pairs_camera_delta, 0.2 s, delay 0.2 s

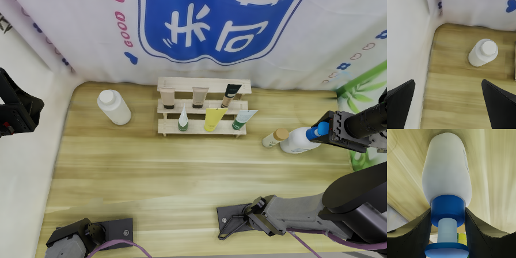R 359 14 577, -7 31 95, -28 91 -32, 40. L -331 -46 360, -11 -62 78, 99 -8 8, 87. Camera 663, 6 -31 -95

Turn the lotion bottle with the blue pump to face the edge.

R: position x=+1 y=-1 z=+0 rotation rx=+0.2 ry=+0.5 rz=+0.0 grip=+30 | L: position x=-3 y=-2 z=+2 rotation rx=-1.4 ry=-2.5 rz=+1.2 grip=+1
